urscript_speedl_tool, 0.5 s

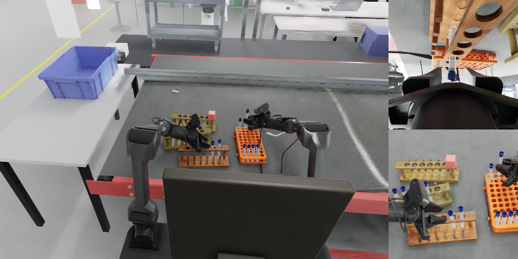R 277 812 1096, -67 33 67, -71 -1 -71, 11. L 56 805 907, 79 57 22, -26 0 97, 36. Camera 927, 0 63 78, 100 0 0

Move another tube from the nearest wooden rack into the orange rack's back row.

speedl(in_tool([0.000, 0.001, 0.008, -0.01, 0.00, -0.01]), a=5) # right
rq_move(255) # right
speedl(in_tool([0.001, 0.000, 0.001, 0.00, 0.00, 0.00]), a=5) # left
rq_move(142) # left
